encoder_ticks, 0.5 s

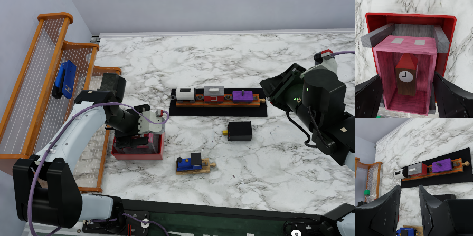R joints 30 59 48 -6 11 46, 325 -124 247, 90 32 -32, 4 -76 -65, 29. L joints -5 77 56 -58 20 82, 251 258 89, 14 -35 -93, -99 -6 -13, 70. Camera -128 5 865, 49 14 -86, 8 -99 -12
2390,2723,2592,1985,2172,2566,29,1992,2929,2686,1388,2275,2981,70

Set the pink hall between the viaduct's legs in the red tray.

2390,2723,2592,1985,2172,2566,30,1995,2958,2617,1488,2273,2989,29
